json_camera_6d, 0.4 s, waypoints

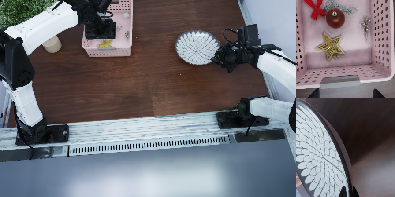R 276 -164 898, -42 -8 90, 57 75 33, 4. L -172 -256 869, 10 4 99, 99 2 -10, 65. Camera 843, -1 -39 -92
{"right": {"position": [0.276, -0.164, 0.898], "rotation": [0.706, -0.654, 0.271, 0.570, 0.752, 0.332], "gripper": 0.004}, "left": {"position": [-0.172, -0.256, 0.869], "rotation": [0.019, -0.999, 0.039, 0.994, 0.015, -0.104], "gripper": 0.065}}

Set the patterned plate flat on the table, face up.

{"right": {"position": [0.319, -0.191, 0.917], "rotation": [0.685, -0.667, 0.293, 0.565, 0.741, 0.364], "gripper": 0.000}, "left": {"position": [-0.182, -0.292, 0.912], "rotation": [0.084, -0.996, 0.006, 0.996, 0.084, 0.034], "gripper": 0.065}}
